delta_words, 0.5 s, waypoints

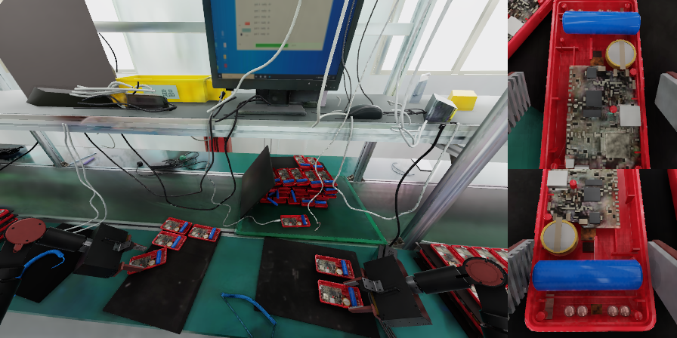R 288 598 221, -63 76 14, 20 -1 98, 60. L -399 592 334, 56 80 21, 34 1 -94, 70. Base. Camera 629, 0 55 84, 100 0 0

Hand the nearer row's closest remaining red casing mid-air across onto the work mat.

R down 8 away 1 tipaway 0 open 10 L down 13 tipaway 0 close 19 B500500500
